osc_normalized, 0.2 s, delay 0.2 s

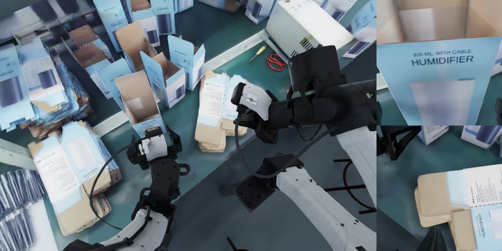R 168 -206 172, 50 37 -78, 59 -80 0, 0. L 305 -15 83, 93 -26 -24, -28 -96 -3, 98. Camera 94 5 596, 31 -22 -93, -58 -81 0

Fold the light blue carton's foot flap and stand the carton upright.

[0.000, 0.000, 0.000, 0.000, 0.000, 0.000, 1.00, -0.034, 0.006, 0.019, -0.005, -0.008, 0.007, -1.00]
